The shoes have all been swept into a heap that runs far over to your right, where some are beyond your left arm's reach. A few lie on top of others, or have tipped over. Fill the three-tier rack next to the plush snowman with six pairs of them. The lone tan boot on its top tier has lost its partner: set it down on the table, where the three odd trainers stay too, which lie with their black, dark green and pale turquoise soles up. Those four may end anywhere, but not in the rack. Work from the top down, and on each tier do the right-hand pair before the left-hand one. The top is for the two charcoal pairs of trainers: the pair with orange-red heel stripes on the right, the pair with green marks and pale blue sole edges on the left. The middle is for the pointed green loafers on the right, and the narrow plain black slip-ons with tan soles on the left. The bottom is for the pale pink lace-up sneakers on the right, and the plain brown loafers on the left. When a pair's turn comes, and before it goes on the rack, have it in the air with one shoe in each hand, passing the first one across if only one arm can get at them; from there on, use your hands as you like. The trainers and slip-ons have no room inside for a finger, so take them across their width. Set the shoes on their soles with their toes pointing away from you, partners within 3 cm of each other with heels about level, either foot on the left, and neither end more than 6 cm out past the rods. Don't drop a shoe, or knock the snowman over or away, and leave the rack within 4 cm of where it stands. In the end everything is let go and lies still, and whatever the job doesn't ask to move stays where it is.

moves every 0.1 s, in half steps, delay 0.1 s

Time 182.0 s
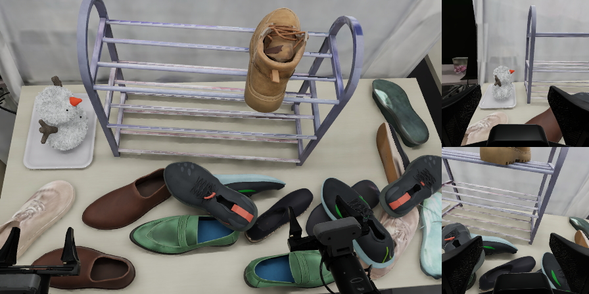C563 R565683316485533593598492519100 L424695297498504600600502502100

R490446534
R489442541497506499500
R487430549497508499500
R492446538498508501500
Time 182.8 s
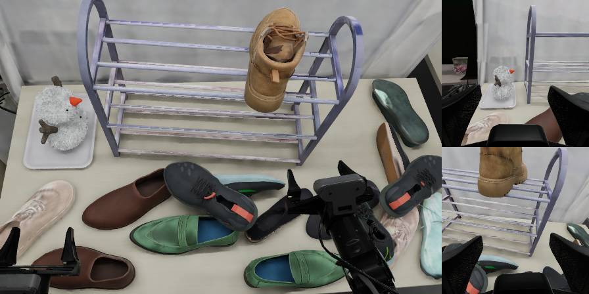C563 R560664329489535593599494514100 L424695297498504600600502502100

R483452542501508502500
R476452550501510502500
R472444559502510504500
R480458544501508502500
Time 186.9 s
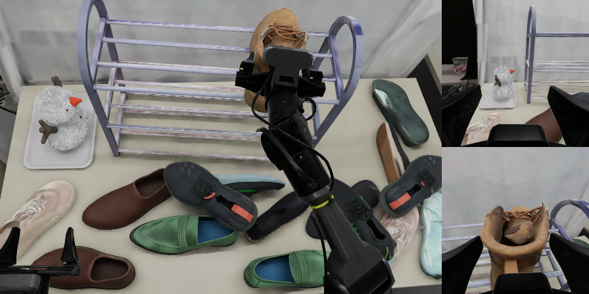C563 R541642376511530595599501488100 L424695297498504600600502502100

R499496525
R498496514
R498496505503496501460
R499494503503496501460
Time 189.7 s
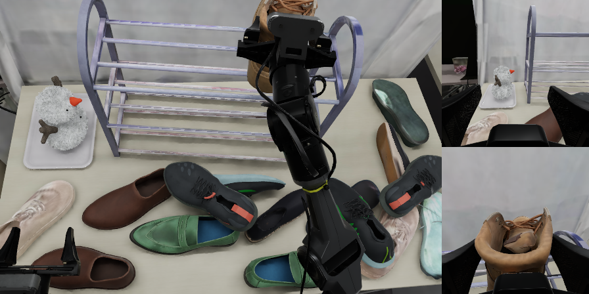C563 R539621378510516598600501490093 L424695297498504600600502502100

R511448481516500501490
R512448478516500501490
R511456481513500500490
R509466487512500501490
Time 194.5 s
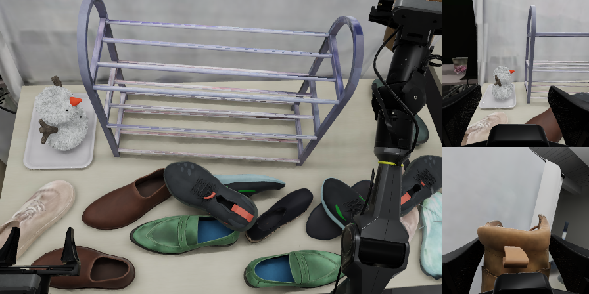C563 R605606395530466589589476461092 L424695297498504600600502502100

R557558525488504495490
R548546519491506496490
R548552519490504498490
R548558519488502499490
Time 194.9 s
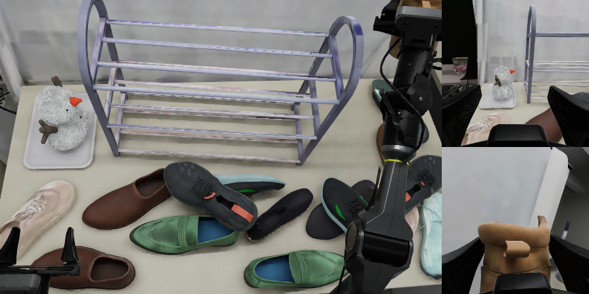C563 R611615399528471591589471463092 L424695297498504600600502502100

R551564521488500499490
R546550515491504500490
R545554513490504503490
R545562513488504504490
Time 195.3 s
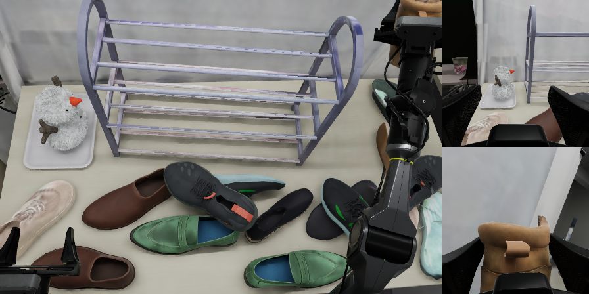C563 R615626403525477594590469469092 L424695297498504600600502502100

R545568513488502504490
R540550509492504502490
R538556508490502503490
R536562509489500505490
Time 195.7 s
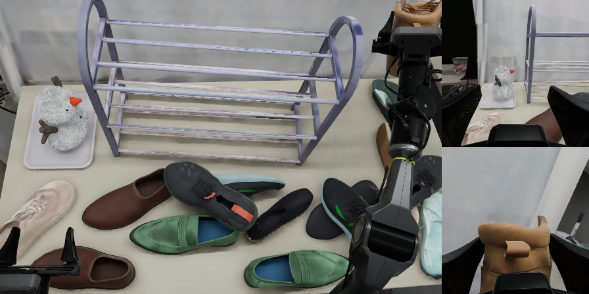C563 R618637406522484596591467474092 L424695297498504600600502502100

R536570509488498506490
R532552506489500505490
R530558505489500505490
R529562503488500508490
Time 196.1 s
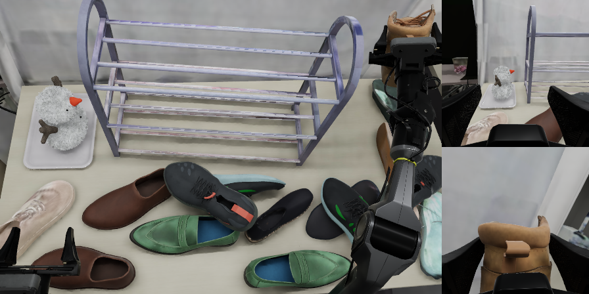C563 R620649408517492598593468481092 L424695297498504600600502502100

R527570504488498506490
R528552502490500507490
R527558500490500507490
R526564498489500510490
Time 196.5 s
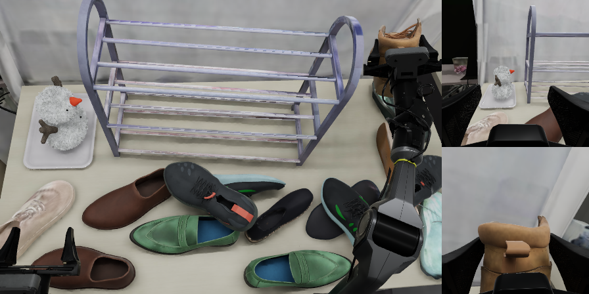C563 R620661409511500599595470489092 L424695297498504600600502502100

R526572498488498511490
R526552498491502509490
R525556496489500510490
R521562494488500513490
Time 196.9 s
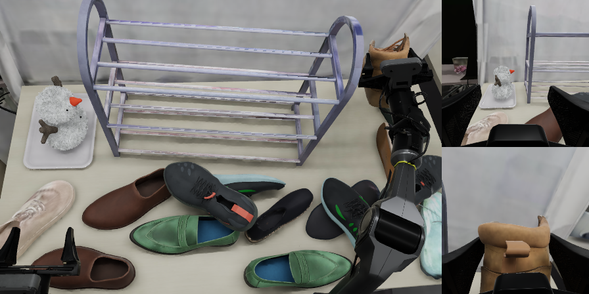C563 R620674408506508600596474497092 L424695297498504600600502502100

R520570490487498513490
R521554494490502512490
R521558492490500512490
R519562488489500514490
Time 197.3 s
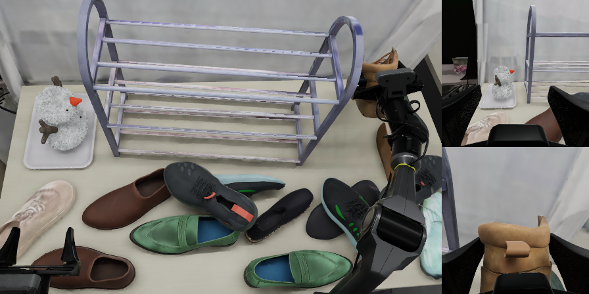C563 R618685407499516599598480504092 L424695297498504600600502502100

R515570486488498517490
R519554488491502513490
R515556486489502514490
R513560482488500517490
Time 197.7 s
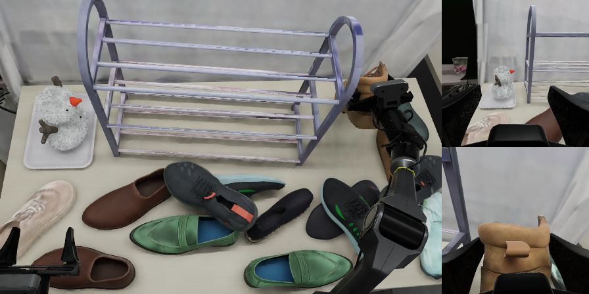C563 R616697404491523597598487512092 L424695297498504600600502502100

R513562482488500517490
R511566481488500520490
R510566479488500520490
R512552483490504516490
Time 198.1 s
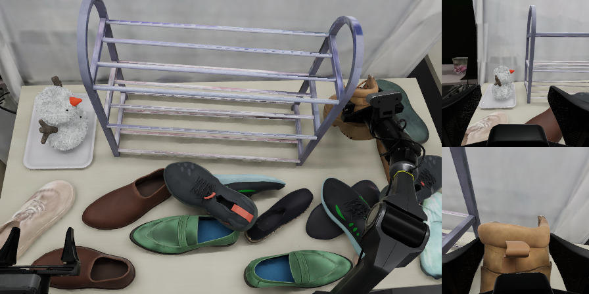C563 R613706400484528595598495519092 L424695297498504600600502502100

R512552487492506515490
R512558494491508513490
R512564496491510513490
R513570498490510512490
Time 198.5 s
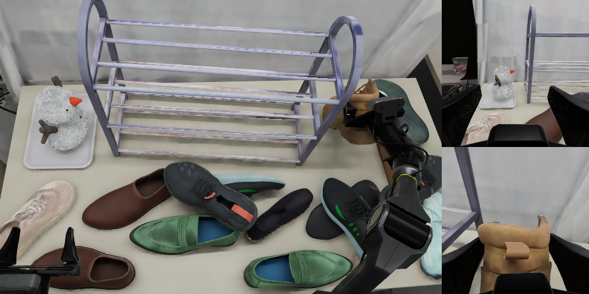C563 R614707398482526595598496520092 L424695297498504600600502502100

R512578501488510513490
R512584501488510511490
R512592501486510512490
R513600500483510511490
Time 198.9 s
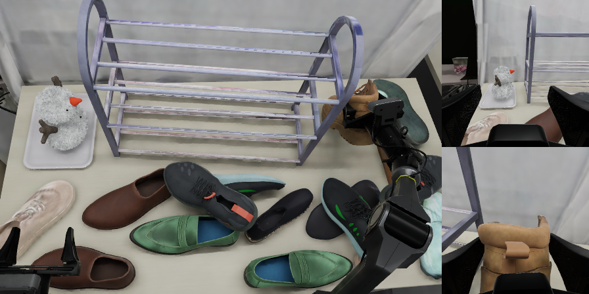C563 R614707399481523596598495520092 L424695297498504600600502502100

R513606500481512512490
R514610497481512512490
R515618495479512511490
R516620487476512510490
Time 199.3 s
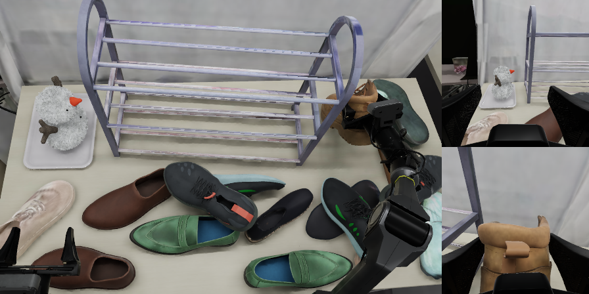C563 R614708399480519596598495521092 L424695297498504600600502502100

R518624482474512511490
R518628478474514511490
R520632472472514512490
R520638472470514511490
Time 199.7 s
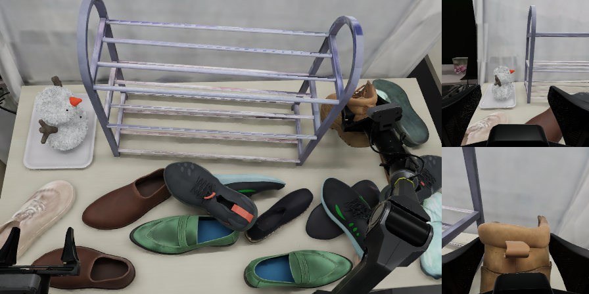C563 R614709397480516597598494521092 L424695297498504600600502502100

R520640472468514512490
R520644472468514512490
R519646470466514513490
R517642476465514511490
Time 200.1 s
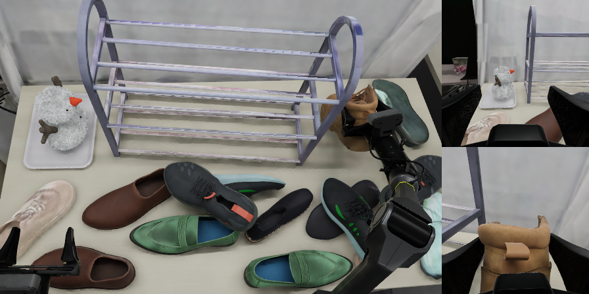C563 R614710395479514597597494522092 L424695297498504600600502502100

R517646476463514512490
R516644478463514512490
R515642481463514512490
R516646478462516513490
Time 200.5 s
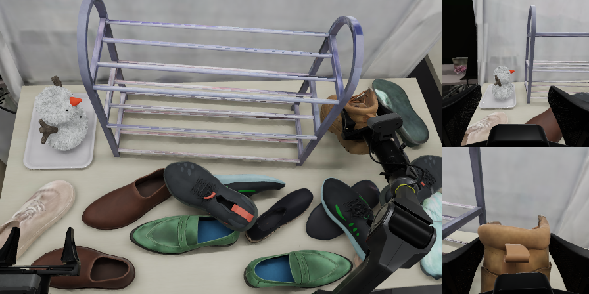C563 R614711393479513597597494522092 L424695297498504600600502502100

R515644481461516511490
R515644481461514511490
R514642484461514511490
R514642484461514511490
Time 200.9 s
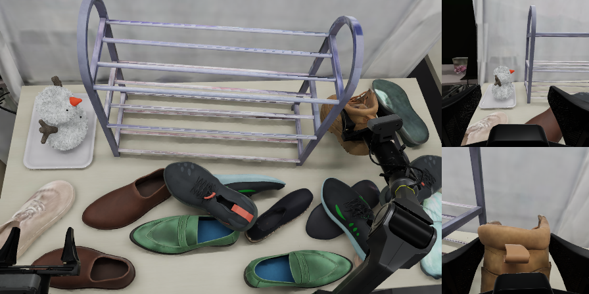C563 R614711393479512597597493522092 L424695297498504600600502502100

R514642484461514511490
R514642484461514511490
R514642484461514511490
R515642486461514511490
R515642486461514511490
R515642486461514511514
R513640487461514511509
R513642487461514511507
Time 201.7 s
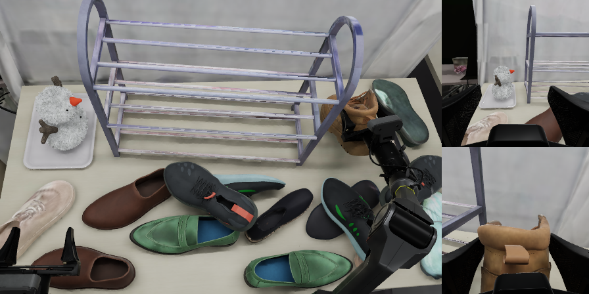C563 R615718392480518596598496521099 L424695297498504600600502502100

R512606489471512508500
R512550492484510504500
R509520495492508502500
R510514497494506501500
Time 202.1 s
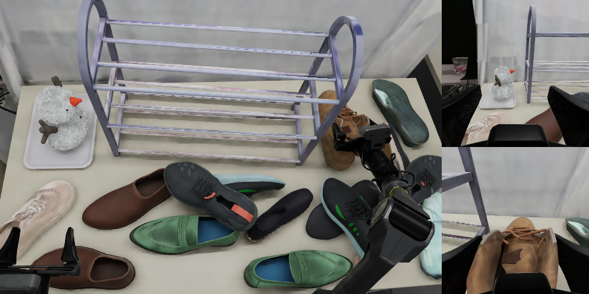C563 R615729391482527595598502518099 L424695297498504600600502502100

R512506480495506498500
R517496462495504498500
R519486448
R518476446
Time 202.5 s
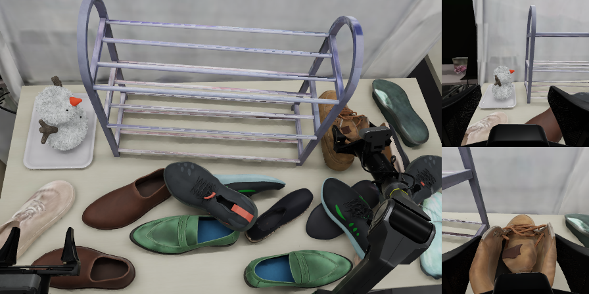C563 R615730386483531594599503517100 L424695297498504600600502502100

R519466452
R515462468506502499500
R513464473506502499500
R512468476
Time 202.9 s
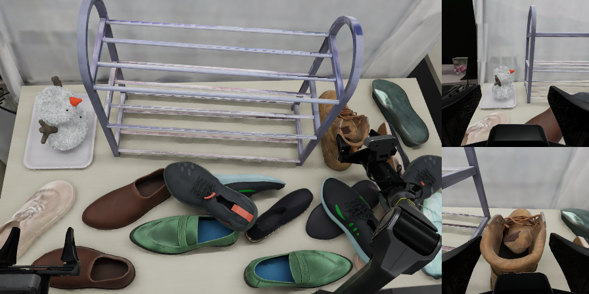C563 R617728380484532593599502516100 L424695297498504600600502502100

R512468478
R511470481
R511470481507500501500
R511472481
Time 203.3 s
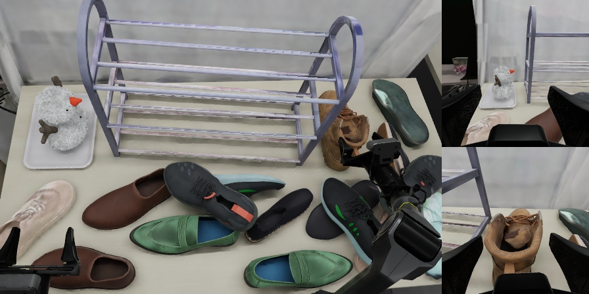C563 R617726377484532593599502516100 L424695297498504600600502502100

R511472481
R509474487
R509476491
R509478495
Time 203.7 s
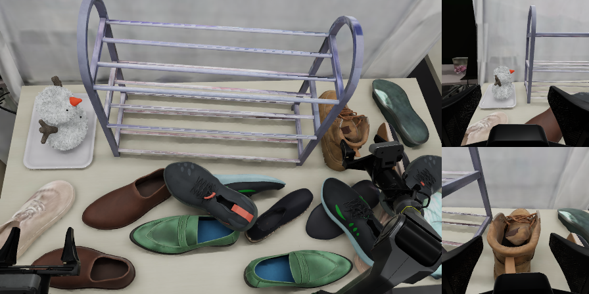C563 R618725375484532593599502516100 L424695297498504600600502502100

R508478498
R508478498
R508478498
R506482499
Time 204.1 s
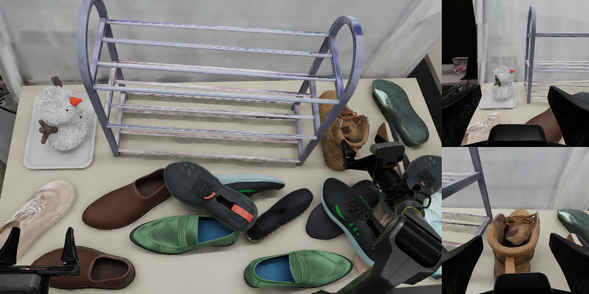C563 R618724374484531594599502516100 L424695297498504600600502502100

R504490500
R503494501
R503496501
hold
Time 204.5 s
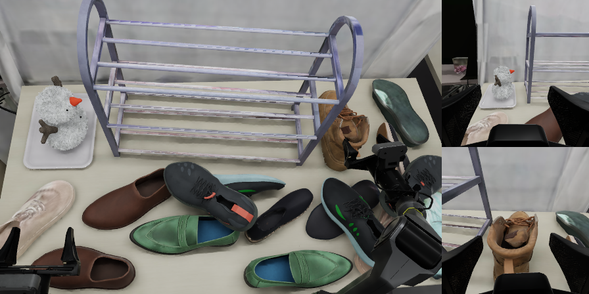C563 R618723374484530594599502516100 L424695297498504600600502502100

R513488504501506497500
R525480505503510496500
R540470509505516493500
R555464510505524493500
R570456509507530492500
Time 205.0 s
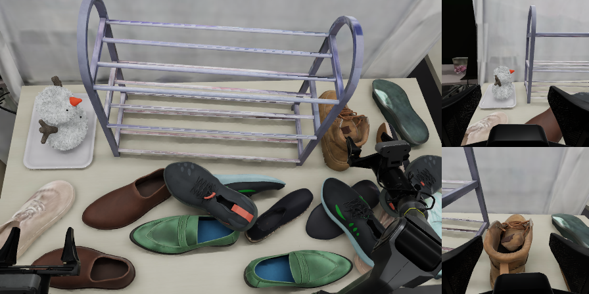C563 R622719375490527596599500510100 L424695297498504600600502502100

R580450507508534489500
R564462506505528493500
R569468499503530492500
R576470495501534493500
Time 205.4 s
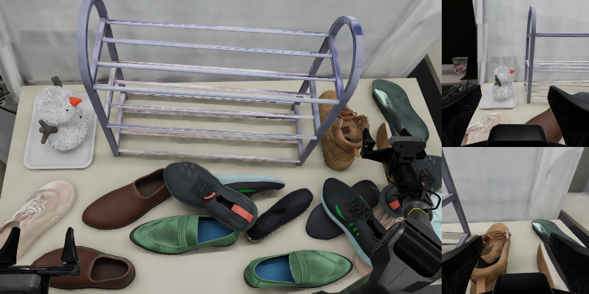C563 R633712376506524597600497495100 L424695297498504600600502502100

R569474494499532494500
R577476488498536496500
R584480480496540497500
R567488482495532498500
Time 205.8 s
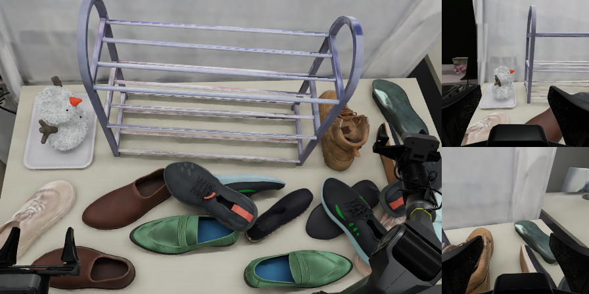C563 R644708375524524594597495477100 L424695297498504600600502502100

R570494474492534502500
R574496469491538505500
R579504458488544506500
R580508450485546510500
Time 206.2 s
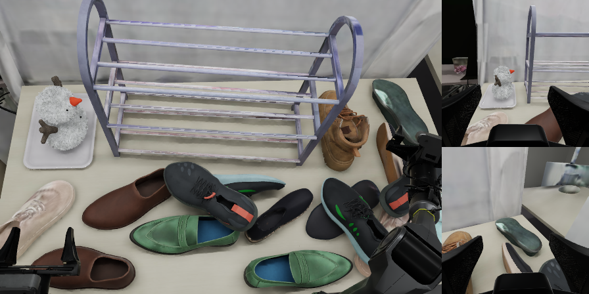C563 R656708370541528587591495458100 L424695297498504600600502502100

R570516444482544514500
R561522442480542519500
R546528441480540522500
R536532439479538524500
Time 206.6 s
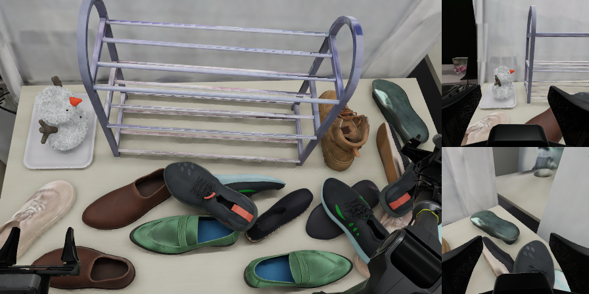C563 R666711361557541571579498438100 L424695297498504600600502502100

R522536437479534529500
R511538438480532532500
R496540444480526535500
R485540449481522539500
